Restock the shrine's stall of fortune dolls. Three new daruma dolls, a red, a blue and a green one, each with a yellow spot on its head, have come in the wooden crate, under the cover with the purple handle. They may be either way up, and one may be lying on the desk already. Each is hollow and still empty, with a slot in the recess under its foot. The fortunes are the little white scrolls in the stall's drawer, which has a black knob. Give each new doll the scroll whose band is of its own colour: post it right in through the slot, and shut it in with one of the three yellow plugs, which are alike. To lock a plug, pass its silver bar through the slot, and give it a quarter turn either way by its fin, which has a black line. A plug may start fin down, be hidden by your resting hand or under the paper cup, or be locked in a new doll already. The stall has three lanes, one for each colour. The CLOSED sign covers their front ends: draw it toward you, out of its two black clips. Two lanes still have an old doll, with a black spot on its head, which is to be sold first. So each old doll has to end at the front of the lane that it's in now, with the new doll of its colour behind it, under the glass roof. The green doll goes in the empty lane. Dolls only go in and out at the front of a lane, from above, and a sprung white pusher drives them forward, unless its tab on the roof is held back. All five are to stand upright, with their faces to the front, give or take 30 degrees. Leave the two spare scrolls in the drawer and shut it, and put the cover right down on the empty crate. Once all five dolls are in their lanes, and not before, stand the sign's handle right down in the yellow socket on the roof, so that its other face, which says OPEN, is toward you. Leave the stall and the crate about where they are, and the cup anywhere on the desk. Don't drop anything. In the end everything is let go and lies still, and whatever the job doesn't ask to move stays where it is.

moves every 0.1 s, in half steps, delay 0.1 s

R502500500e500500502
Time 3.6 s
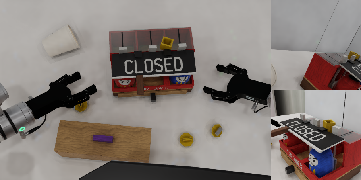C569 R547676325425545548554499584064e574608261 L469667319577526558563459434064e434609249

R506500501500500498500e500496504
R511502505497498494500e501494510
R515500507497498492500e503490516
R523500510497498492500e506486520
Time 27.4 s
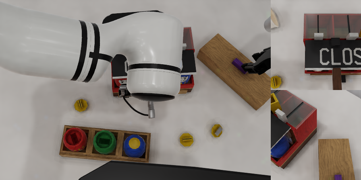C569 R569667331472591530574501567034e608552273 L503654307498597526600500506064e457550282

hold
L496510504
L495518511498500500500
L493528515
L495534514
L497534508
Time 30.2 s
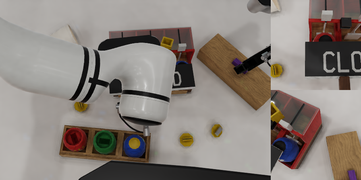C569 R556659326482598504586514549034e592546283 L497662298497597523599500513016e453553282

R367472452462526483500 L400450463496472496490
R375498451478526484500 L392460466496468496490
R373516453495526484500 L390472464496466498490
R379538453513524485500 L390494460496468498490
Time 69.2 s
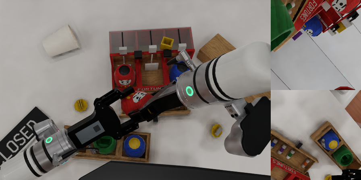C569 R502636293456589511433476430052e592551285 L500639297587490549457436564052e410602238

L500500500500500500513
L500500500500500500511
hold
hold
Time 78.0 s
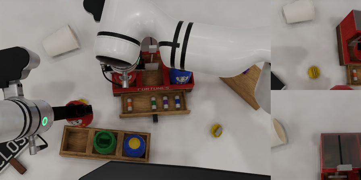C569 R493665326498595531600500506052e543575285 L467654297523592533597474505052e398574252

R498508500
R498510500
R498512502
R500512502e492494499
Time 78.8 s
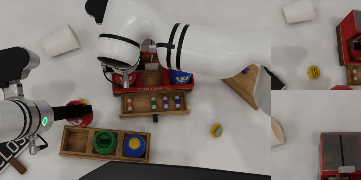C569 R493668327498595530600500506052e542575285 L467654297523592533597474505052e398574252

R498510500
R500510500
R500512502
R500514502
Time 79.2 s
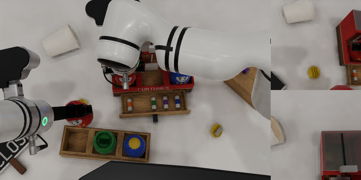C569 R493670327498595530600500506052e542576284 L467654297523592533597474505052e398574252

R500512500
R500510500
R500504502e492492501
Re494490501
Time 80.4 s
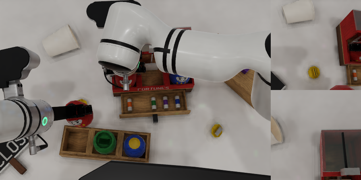C569 R493672327498595530600500506059e541575284 L467654297523592533597474505052e398574252

hold
R499486492
R499472488
R505450488
R509434483
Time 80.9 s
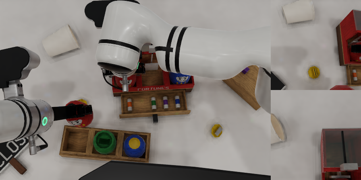C569 R492667325498595530600500506059e546573286 L467654297523592533597474505052e399574254

R561446490501500508500 L519506508499500506490
R610466496500500518500 L536514517499498510490
R633480484500506518500 L579524531500502518490
R615480459500506520500 L604536541498502526490
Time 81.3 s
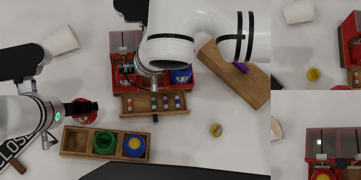C569 R508658320487595530599511507059e568568289 L472658301513594532598484508052e411577262

R580484426498502520500e634488468 L627532545498506524490
R558484412498504518500e605492462 L620534539496504524490
R532488429499500512500 L574524537497504516490
R520494456501500506500 L535512537498506504490
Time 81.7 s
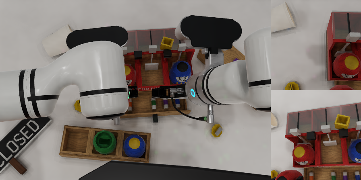C569 R519655303475593528597524506059e590567284 L492664311498595531600500506052e438580276

R510496481 L504506542
R506500495 L500502540
R502500502 L500500540
L500498540
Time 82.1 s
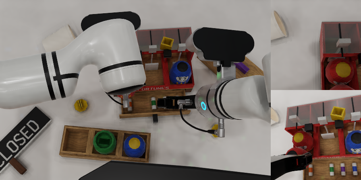C569 R520654301474592528597525506059e593568282 L492665319498595530600500506052e444579278

L499498538
L499498536
L500498526
L501498516
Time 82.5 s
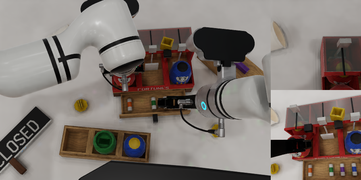C569 R520654301474592528597525506059e593568282 L491665326498595530600500506052e445578278

L503498508
L502498504
L502498502
L502498502
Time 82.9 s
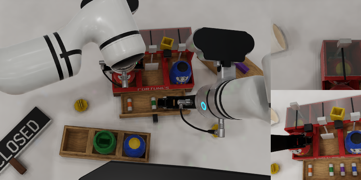C569 R520654301474592528597525506059e593568282 L492665327498595530600500506052e446578278

L502498502
L502498502
L502498502
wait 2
L500504502
L500510500
L500512500
L498516498
L498516498
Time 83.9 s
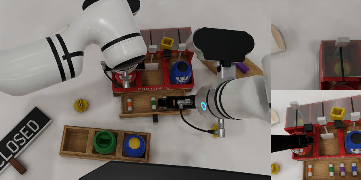C569 R520654301474592528597525506059e593568282 L492667327499595531600499506052e447578278

L496516498
L496514498
L496514498
L496516498
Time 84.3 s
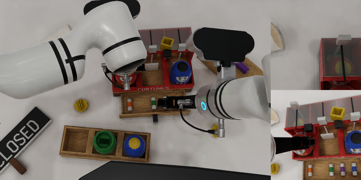C569 R520654301474592528597525506059e593568282 L492669327499595531600500506052e447580278

L496516498
L498512498
L498510498
L498508498
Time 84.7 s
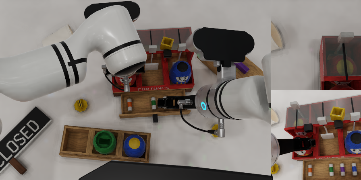C569 R520654301474592528597525506059e593568282 L492671327498595531600500506052e448580277

L498504498
L496502498
L498504498
L498502498
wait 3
R520510496497490492488 L498500500500500502514
R537518491494478482488 L498500500500500502508
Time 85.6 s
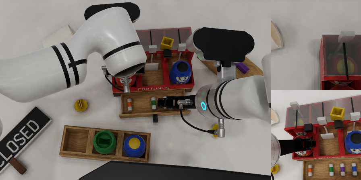C569 R521655300475593527597523510055e593566283 L492672327498595530600500506052e447581277

R573534483487456469492 L500488496500500500505
R594546477482438461500 L503478490
R606548478476436462500 L501458488
R602548475473432464500 L501444484
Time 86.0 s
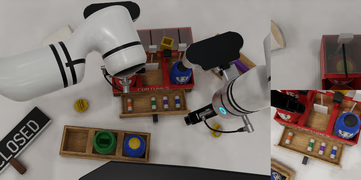C569 R540665294494600507586502551047e593562284 L492667325498595530600500506059e446579278

R577550483476450474500 L501454490
R553556487478464482500 L499470494
R520550496489482493500 L502486496
R496540500 L502496500
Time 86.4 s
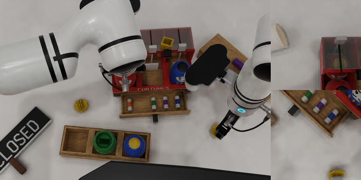C569 R553675292508599493568500574047e589564285 L492661323498595531600500506059e444576279

R492522503
R498508498
hold
hold
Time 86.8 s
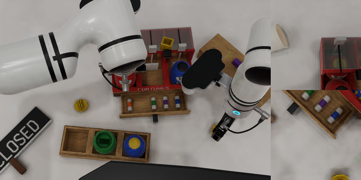C569 R551678292508599493568500574047e587567286 L492661323498595530600500506059e444576279

R498508502
R496516504
R495530509500498500500
R493540509
R494538503
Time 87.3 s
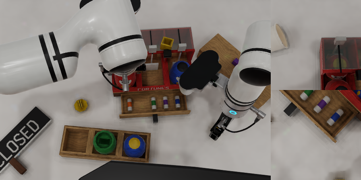C569 R551683294508599493567500574047e586570285 L492661323498595530600500506059e444576279

R498534496
R500524496
R500516498
R500508500500500500460
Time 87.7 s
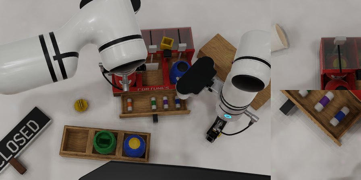C569 R550688294507599493567500574047e584574285 L492661323498595530600500506059e444576279

R502502500500500498460
R502500502500500500467
R502500502500500500469
R502500502500500500469
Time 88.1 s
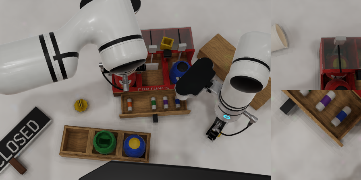C569 R550689293508599493567500574032e584574285 L492661323498595530600500506059e444576279

R502500502500500500469
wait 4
R500486500 L499492490499500488460
R500470500 L498484482496502476460
R470446505502492522490 L485472467492502457472
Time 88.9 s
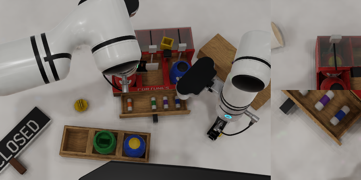C569 R550686293508599493567500574032e587572284 L494659321507595529599491504026e435577275

R444430507506486542490 L482460453490504439491
R428424509511486559490 L467460447486504435500
R416424508514482571490 L467462445482502433500
R414426508517484573490 L473460442478502432500
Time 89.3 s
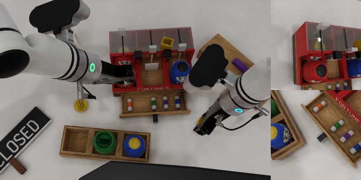C569 R532670295466594498548519585032e601569276 L493648311554582519584446499018e411582261

R414428506517488573490 L474462440476504432500
R410428500519492573490 L481464444474504436500
R407432496519494573490 L491466443473506442500
R407436492518494571490 L498474458480506460500
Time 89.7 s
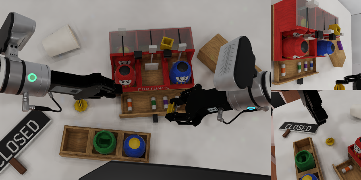C569 R513653299422563507524520595032e611581259 L489639300586551505551414505018e403590246

R409438488516496567490 L500484474488504475500
R428454486508496547490 L501492488495502488500
R449468489503498532490 L501500494
R476480496503500516490
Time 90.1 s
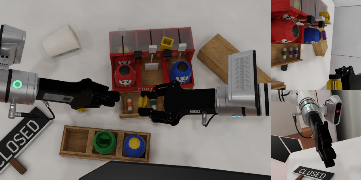C569 R500644298406532509515516598032e605598247 L489637297591542501542410509018e405593245

R489492495
R496496498 L500502496
R496496500
R496496500
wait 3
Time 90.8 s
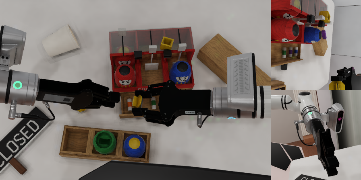C569 R498643297405529509515517597032e603600246 L489637297591542501542410510018e406594245

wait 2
L512508503500500498500
L525514506
L539520509498500496500
L547522510
L539516505
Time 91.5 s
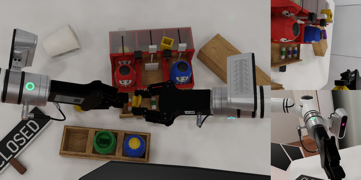C569 R498643297405529509515517597032e603601246 L496641298592540500540409511018e409596246

L526506504
L512502503502502498482
L504500502500502498482
L500498502500500500493
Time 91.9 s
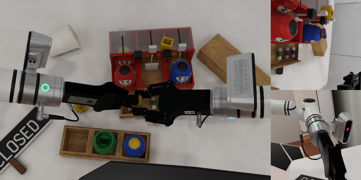C569 R498643297405530509515517597032e603601246 L499642298592539499539408510005e412598247

hold
hold
hold
hold
